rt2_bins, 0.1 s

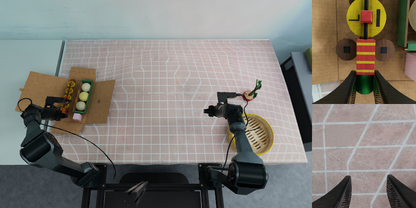R 304 -321 106, 31 0 -95, -1 -100 0, 40. L 299 504 50, 22 -3 -98, -12 -99 0, 19. Camera 6 -21 1016, 35 0 -94, 0 -100 0

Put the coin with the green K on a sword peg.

0 128 128 128 128 128 128 152 128 128 126 128 128 128 242
